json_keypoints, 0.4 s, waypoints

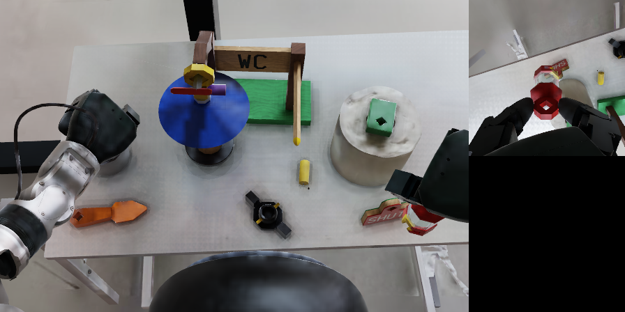R 227 -204 201, 25 -7 -97, 28 96 0, 28, tips -14 68 131, -15 104 129, -50 44 61. L 382 235 78, 29 33 -90, 70 -71 -3, 22, tips 26 71 121, 30 100 126, 53 42 46. Camera -8 5 766, 46 3 -89, 1 -100 -3
{"right": {"points": [196.9, -195.3, 316.6, 219.9, -227.0, 200.6, 233.5, -180.8, 200.7], "thumb": [-14.2, 67.7, 131.3], "index": [-14.9, 104.3, 128.8], "middle": [-50.0, 43.9, 61.3]}, "left": {"points": [347.2, 195.5, 185.4, 396.7, 220.1, 76.8, 366.9, 250.1, 78.2], "thumb": [26.0, 71.1, 120.6], "index": [29.7, 100.1, 125.9], "middle": [52.8, 41.5, 46.1]}}

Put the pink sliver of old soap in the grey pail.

{"right": {"points": [196.6, -194.0, 315.7, 223.6, -213.0, 199.9, 229.2, -193.8, 199.8], "thumb": [-14.2, 68.1, 131.0], "index": [-14.9, 104.6, 128.8]}, "left": {"points": [347.1, 199.4, 172.7, 388.0, 232.8, 64.5, 373.7, 246.7, 65.2], "index": [29.7, 100.2, 125.9]}}
